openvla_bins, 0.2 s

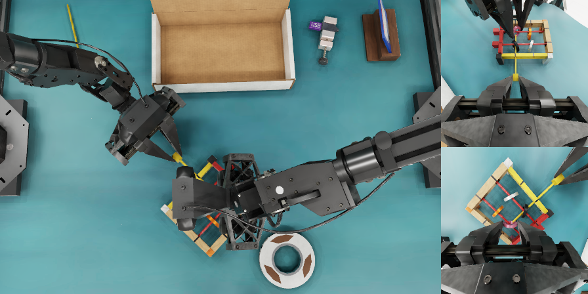R 12 103 716, -27 21 94, -3 -98 21, 31. L -88 11 741, 56 64 53, -68 72 -14, 11. Camera 766, 0 -21 -98

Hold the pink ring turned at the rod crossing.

128 128 128 128 128 128 0 132 131 127 128 128 128 0
